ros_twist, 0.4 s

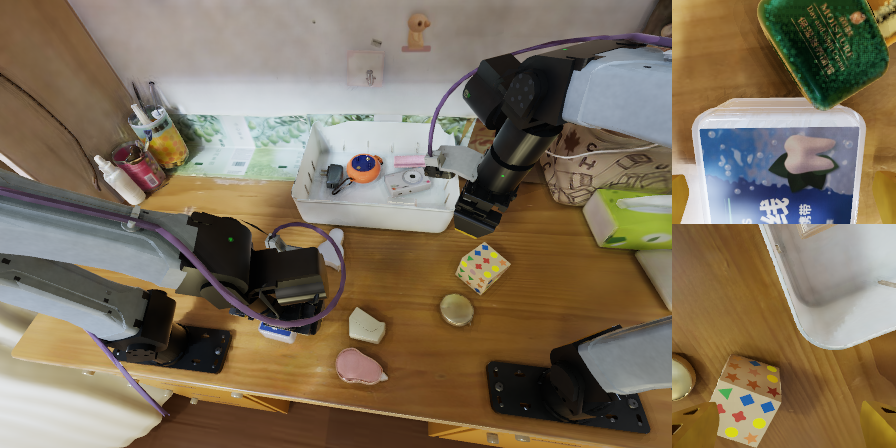R 243 -185 122, 9 10 -99, 92 -39 4, 68. L 77 122 24, 20 -2 -98, -12 -99 0, 90. Camera -103 -35 543, 57 14 -81, 13 -99 -8

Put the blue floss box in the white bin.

right_twist: {linear: {x: -0.077, y: -0.044, z: -0.049}, angular: {x: 0.07, y: 0.04, z: -0.40}}
right_gripper: {position: 0.069}
left_twist: {linear: {x: 0.002, y: 0.001, z: 0.002}, angular: {x: 0.00, y: -0.01, z: 0.00}}
left_gripper: {position: 0.090}
